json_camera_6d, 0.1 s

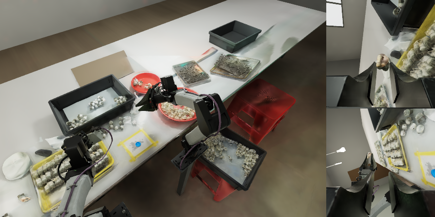R -123 -10 873, -94 20 29, 34 70 62, 27. L -418 148 749, -54 -41 74, 40 65 65, 24. Camera 837, 0 -65 -76
{"right": {"position": [-0.123, -0.010, 0.873], "rotation": [0.079, -0.681, 0.728, 0.343, 0.704, 0.622], "gripper": 0.027}, "left": {"position": [-0.418, 0.148, 0.749], "rotation": [0.745, -0.641, 0.187, 0.397, 0.650, 0.648], "gripper": 0.024}}

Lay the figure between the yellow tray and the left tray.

{"right": {"position": [-0.089, -0.004, 0.887], "rotation": [0.078, -0.667, 0.741, 0.500, 0.669, 0.550], "gripper": 0.027}, "left": {"position": [-0.429, 0.173, 0.733], "rotation": [0.633, -0.757, 0.165, 0.541, 0.584, 0.604], "gripper": 0.000}}
